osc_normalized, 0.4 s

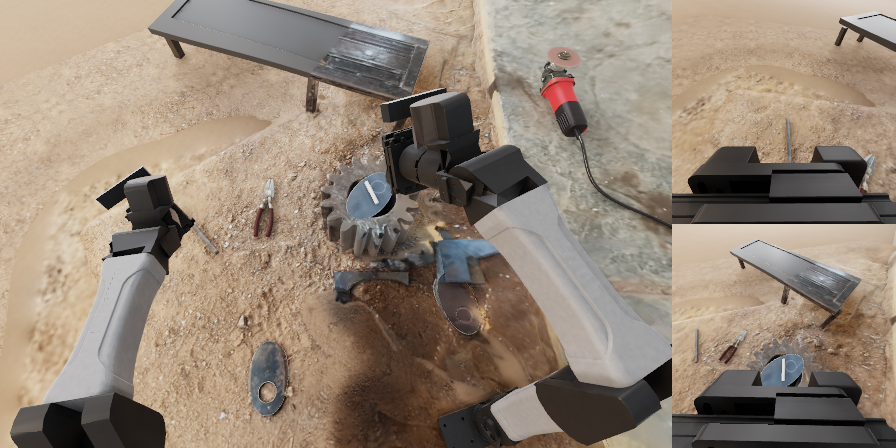R 455 -213 276, 74 7 -67, 7 -100 -3, 20. L 569 248 137, 71 31 -63, 44 -89 6, 23. Camera 164 -13 764, 43 -12 -90, -29 -96 -1

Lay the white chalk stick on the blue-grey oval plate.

[-0.004, 0.002, 0.007, -0.004, 0.003, 0.000, 0.45, 0.000, 0.000, 0.000, 0.000, 0.000, 0.000, 0.38]
